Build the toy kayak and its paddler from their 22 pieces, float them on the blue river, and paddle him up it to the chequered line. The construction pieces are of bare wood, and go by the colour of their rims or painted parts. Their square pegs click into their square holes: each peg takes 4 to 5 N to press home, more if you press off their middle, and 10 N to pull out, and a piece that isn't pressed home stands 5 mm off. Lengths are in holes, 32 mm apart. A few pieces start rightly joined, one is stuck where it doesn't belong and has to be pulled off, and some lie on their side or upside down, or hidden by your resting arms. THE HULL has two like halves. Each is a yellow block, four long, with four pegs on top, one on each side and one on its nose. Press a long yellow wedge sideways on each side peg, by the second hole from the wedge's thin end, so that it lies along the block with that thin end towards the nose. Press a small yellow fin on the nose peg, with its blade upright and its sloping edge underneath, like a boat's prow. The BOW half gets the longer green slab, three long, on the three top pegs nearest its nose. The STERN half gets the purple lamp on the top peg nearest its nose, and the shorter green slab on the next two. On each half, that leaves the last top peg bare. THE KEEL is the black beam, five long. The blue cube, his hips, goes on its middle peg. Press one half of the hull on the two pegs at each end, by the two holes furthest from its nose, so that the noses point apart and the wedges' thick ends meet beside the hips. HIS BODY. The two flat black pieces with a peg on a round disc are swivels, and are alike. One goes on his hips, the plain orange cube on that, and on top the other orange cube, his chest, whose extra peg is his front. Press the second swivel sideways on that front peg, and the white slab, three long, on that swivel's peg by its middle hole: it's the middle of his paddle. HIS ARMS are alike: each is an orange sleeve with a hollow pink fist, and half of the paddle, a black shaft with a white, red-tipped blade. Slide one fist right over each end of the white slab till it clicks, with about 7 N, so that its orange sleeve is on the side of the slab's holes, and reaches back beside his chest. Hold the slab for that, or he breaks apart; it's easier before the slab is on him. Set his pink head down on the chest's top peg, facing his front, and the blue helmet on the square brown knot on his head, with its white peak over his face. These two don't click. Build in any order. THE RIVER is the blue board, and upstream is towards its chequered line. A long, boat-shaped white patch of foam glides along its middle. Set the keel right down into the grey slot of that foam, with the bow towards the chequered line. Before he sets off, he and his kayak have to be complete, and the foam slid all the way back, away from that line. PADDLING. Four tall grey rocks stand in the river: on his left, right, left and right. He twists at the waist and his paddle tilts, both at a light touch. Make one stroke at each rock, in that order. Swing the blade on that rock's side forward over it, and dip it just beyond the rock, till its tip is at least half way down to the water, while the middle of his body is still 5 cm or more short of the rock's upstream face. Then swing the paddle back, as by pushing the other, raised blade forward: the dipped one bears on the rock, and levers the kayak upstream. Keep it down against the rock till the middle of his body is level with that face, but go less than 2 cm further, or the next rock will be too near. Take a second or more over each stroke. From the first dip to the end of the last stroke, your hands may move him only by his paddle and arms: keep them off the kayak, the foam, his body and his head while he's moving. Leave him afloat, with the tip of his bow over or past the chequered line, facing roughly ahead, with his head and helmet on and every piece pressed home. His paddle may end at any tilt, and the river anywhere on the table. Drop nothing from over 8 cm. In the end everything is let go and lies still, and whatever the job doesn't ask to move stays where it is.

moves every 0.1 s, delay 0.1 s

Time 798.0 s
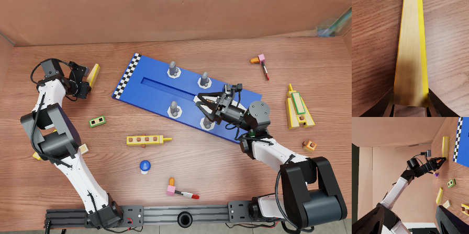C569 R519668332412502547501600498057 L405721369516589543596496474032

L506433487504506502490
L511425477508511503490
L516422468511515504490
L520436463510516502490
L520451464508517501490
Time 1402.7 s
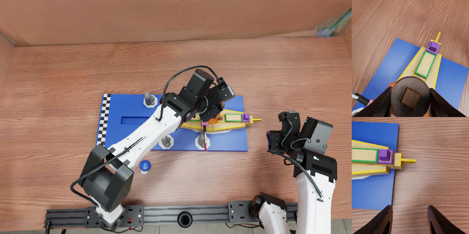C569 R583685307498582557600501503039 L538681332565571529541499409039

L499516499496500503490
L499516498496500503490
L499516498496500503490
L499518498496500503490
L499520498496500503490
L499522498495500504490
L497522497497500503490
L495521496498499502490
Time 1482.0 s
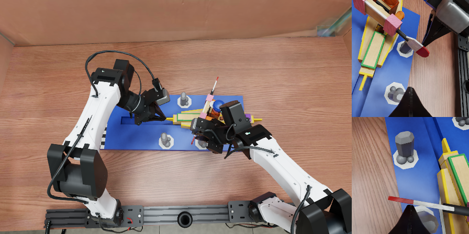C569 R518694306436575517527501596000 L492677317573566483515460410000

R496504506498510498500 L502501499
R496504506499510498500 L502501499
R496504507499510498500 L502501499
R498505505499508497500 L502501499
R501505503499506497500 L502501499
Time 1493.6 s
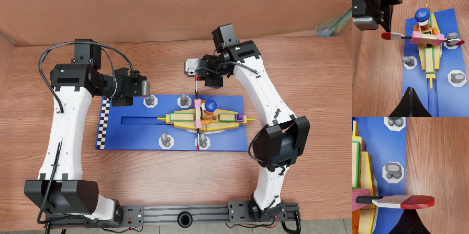C569 R518679355455588519496477597000 L479653332572566522499533406000

R479500494501490502500 L490519513504504500500
R479500493500490502500 L495516507501504500500
R476500492500489501500 L500510500500504499500
R480501494500491501500 L503506498500503499500
R480500493501490502500 L503505497
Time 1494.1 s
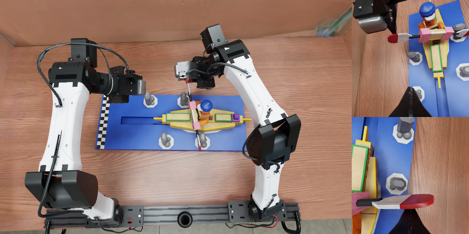C569 R511679353454588515488477597000 L476656336572566523497536407000

R483501493500491502500 L503505497
R483500493500491502500 L503504496
R486501494500492502500 L503504497
R486501494500493502500 L503504497
R488500494500493501500 L503504497
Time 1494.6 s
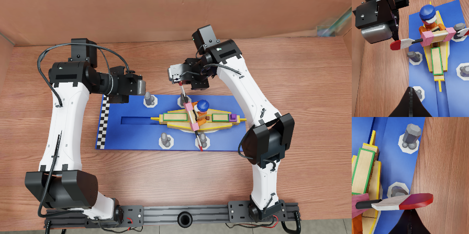C569 R507679351453587511481477596000 L476656336572566523497536407000

R487500494500493501500 L503504497
R486501494500493501500 L503504497
R486501494500493502500 L503502497
R488501495500494502500 L503501498
R491501496500495502500 L503500498
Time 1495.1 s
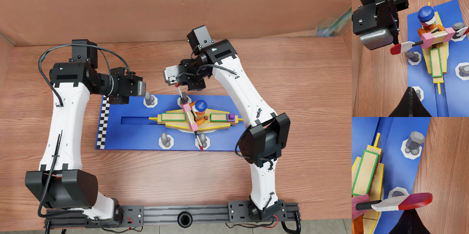C569 R503679350452587509477477595000 L476658335572566522496536407000

R494501497500496501500 L502500498
R495501497500496501500 L502499499
R495501497500496501500 L502499499
R495501497500497501500 L502499499
R495501497500497501500 L502499499
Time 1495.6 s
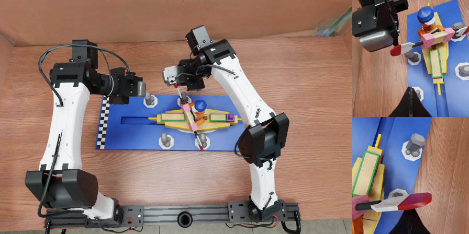C569 R503679350452587509476477594000 L476658335572566522496536407000

R495501497500497501500 L502499499
R496501497500497501500 L502499499
R496501497500497501500 L502499499
R496501497500497501500
R496501497500497501500
R496501497500497501500
R496501497500497501500
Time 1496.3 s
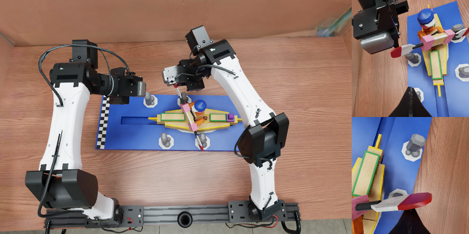C569 R503679350452587509476477594000 L476657335573565522496536407000

R497501498
R498501499
R499502499
hold
R499502499
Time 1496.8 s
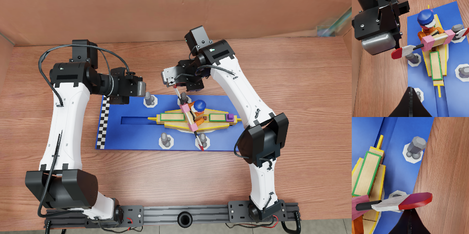C569 R502678349451587508474477594000 L476657335573565522496536407000

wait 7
R500502500
R510494505
R519485511
R523472506499502504500
R525462501501504508500
R522461494500504509500
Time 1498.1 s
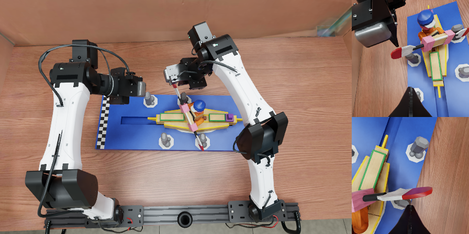C569 R506676349450586504474481595000 L476657335573565522496536407000

R521459484501505512500 L513505505
R521459477501506514500 L526510511
R524463473499507515500 L536515513
R518471481499506512500 L526515508495498501500
R517479482498506512500 L524516509494496501500
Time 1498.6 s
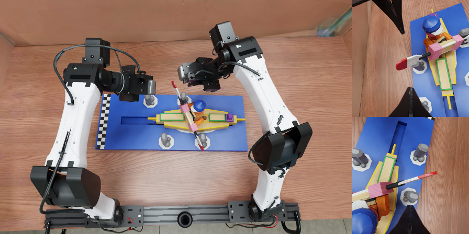C569 R513665342438578505482480596000 L486660338574564521493538408000

R518485479496507513500 L526516514497496502500
R523485474495508514500 L534519515497496502500
R518482481497507512500 L524517510495496502500
R517483480498507513500 L523518510495495502500
R518488477497507514500 L526518514497496502500
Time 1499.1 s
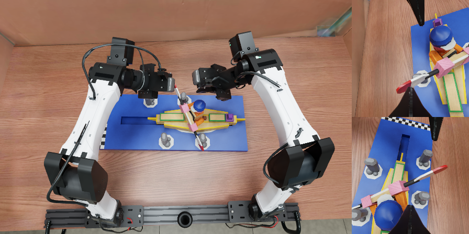C569 R520664334426568505491483598000 L499665344574563521494538408000

R523491473495508515500 L533521515497496502500
R525492470495509517500 L524528514496496502500
R526495466495510519500 L512530514498496502500
R520495472495508516500 L503525510498496502500
R519498473495507517500 L498525511498496503500
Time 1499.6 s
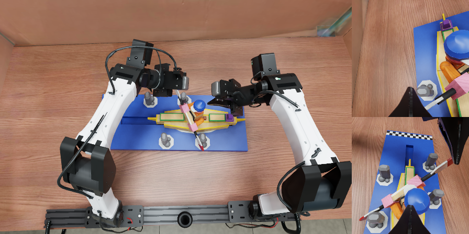C569 R529666323417554509504489599000 L507674348574564520494536407000

R520503472496507518500 L495524514499497502500
R520505474496507516500 L494522514499497502500
R518507476499506515500 L493524513499498502500
R518511476500505515500 L491524514
R520517475500506515500 L489524516
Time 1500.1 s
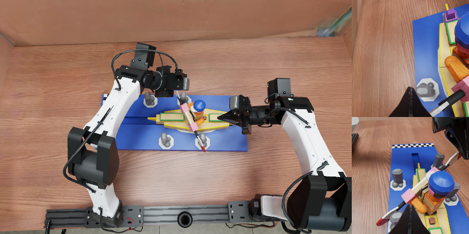C569 R536672313408538513514501599000 L507682352574565520495535406000

R513506484503504512500 L488529515
R505494492505502509500 L488533514
R490496495504502506500 L489537510
R480506493501503504500 L490538507
R482505489493503503500 L492527504
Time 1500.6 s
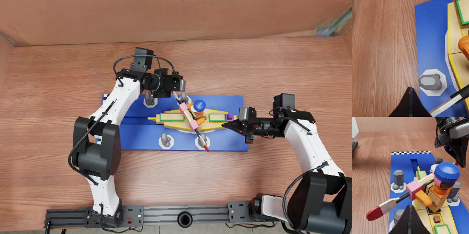C569 R537677311406527519516488598000 L504694356573565521496535406000

R490500488485503503500 L493524501
R499500494487504502500 L494521500
R501499496493503501500 L495523499
R501500496495502501500 L495518500
R501499497497501500500 L496516500
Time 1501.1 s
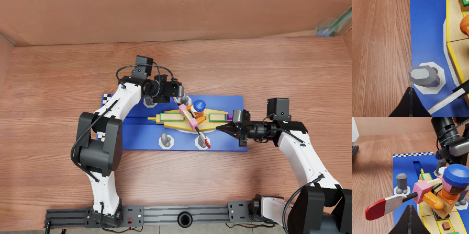C569 R534677309405527517518500598000 L504703355573566520495535406000

R501499497 L496513500
R501499497 L496513500
R501499498 L497514499
R501499498 L497513499
R501499498 L498512499
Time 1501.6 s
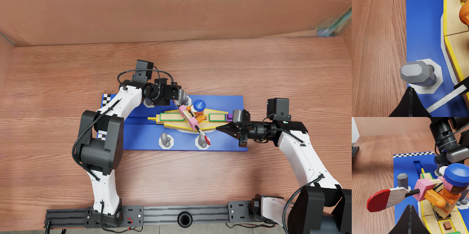C569 R534677309405527517518501598000 L503707355573565521495535407000

R501499498 L498512499
R501499498 L498510500
R501498498 L499508500
R501498499 L499505500
L499504501
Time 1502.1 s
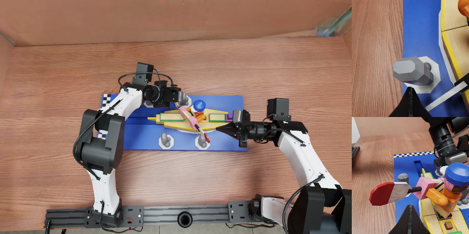C569 R534677308405527517518502598000 L503709354573565521495535407000

L499503501
L499503501
L499503501
L499503501
L499503501
L499503501
L499503501
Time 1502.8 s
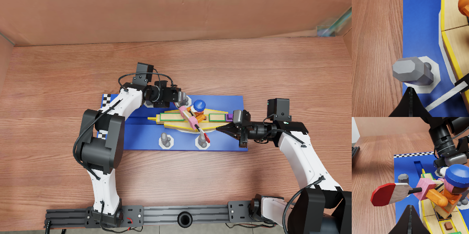C569 R534676308405527517518501598000 L503709354573565521495536407000

L499503500
L499502500
hold
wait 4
R492505494 L495487506
R484509488 L490474511501499500500
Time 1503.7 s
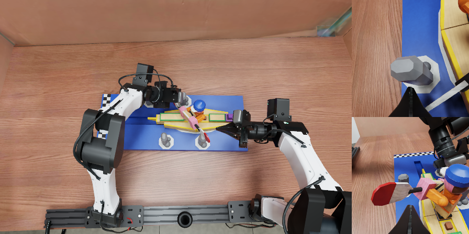C569 R534676308405527518519499598000 L503710353573566520495534406000

R482510485497500500500 L490468516503499499500
R482508487492503501500 L489457514506500498500
R483507491492505501500 L489449506506501498500
R484506491490506501500 L490445503506502498500
R485506494488508500500 L491434499507502495500
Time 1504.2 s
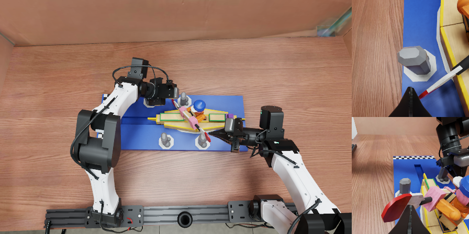C569 R526677304405525521519493598000 L498704353571569516497526403000

R485507497489510500500 L493429494506502493500
R484507499491512500500 L493429488503502491500
R489508501491510500500 L496442493505503492500
R490508503491510499500 L496444490504502491500
R488507504493510499500 L495445483501502491500
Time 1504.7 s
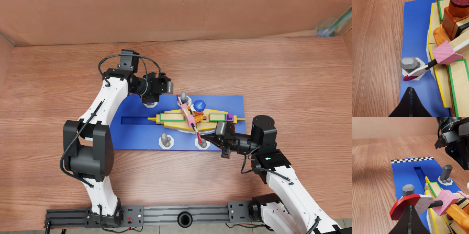C569 R520678302408526528529498596000 L494689347575565511499518402000

R485506503496510499500 L494439478500502490500
R490506504496508499500 L496444488504502491500
R491506505496509499500 L496445486504501489500
R489505506498509499500 L495447479501501488500
R486505505498509499500 L493445472498500487500
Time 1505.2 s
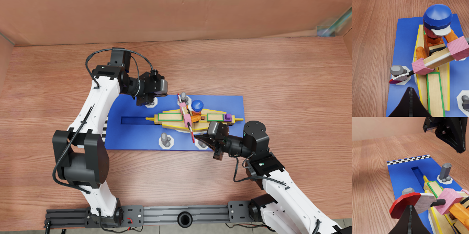C569 R514678302410526534535500594000 L491677338581558505501506400000

R491505505498508499500 L496452479502500490500
R490506507498509499500 L497456476501500488500
R487506507499510499500 L495460469497499487500
R485506507498509499500 L494463466495499487500
R484508509497511499500 L498465477499500487500
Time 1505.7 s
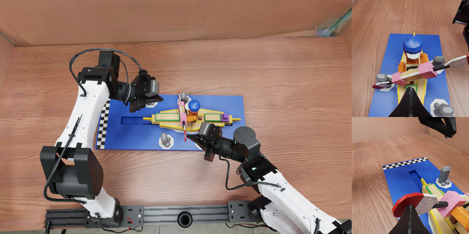C569 R508678302412526540541500591000 L489666328588548502504496400000

R481506511498513499500 L503469487503501488500
R480505513499514499500 L499489485503501492500
R481502515500514499500 L493505478503500496500
R486498516501513500500 L490507479504500498500
R483492518502513501500 L494497487506500499500
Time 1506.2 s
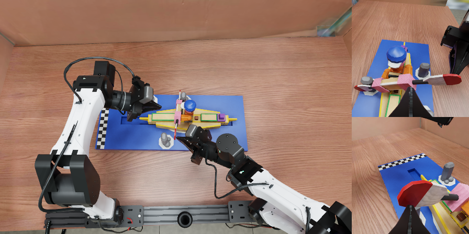C569 R500682303418530548551502586000 L488669322590543500505490401000

R479488519503513502500 L497489494507501499500
R475488520503514502500 L499486496507501499500
R475489520502515502500 L499487497507500499500
R477490520502515502500 L499487498507500499500
R480489520503514502500 L499487497506500499500
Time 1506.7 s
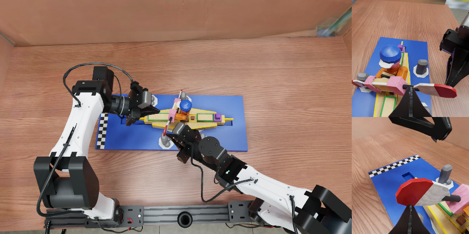C569 R491682307424531557561501580000 L488670321590543501504492400000

R484489518503512502500 L499487497505500499500
R489489515503509502500 L499487497505500499500
R490489513503508503500 L499487497505500499500
R489490511503507502500 L499487497505500499500
R487490510503506502500 L499487497505500499500
